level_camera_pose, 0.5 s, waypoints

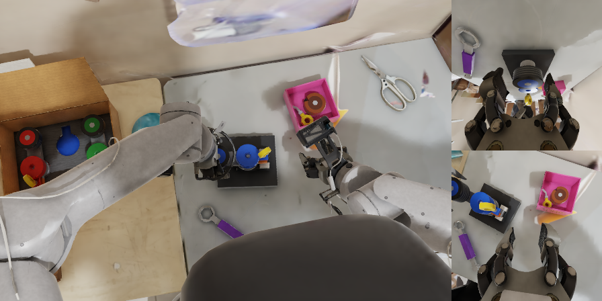R 196 972 233, -35 75 56, 86 2 52, 50. L -19 1010 223, 26 97 1, -5 0 100, 75. Camera 1088, 0 97 23, 100 0 0
R549743308465575556586502552050 L495753306526597501495500600075

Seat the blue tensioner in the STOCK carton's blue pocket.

R549743308465575556586502551051 L496747306526597501495500600078
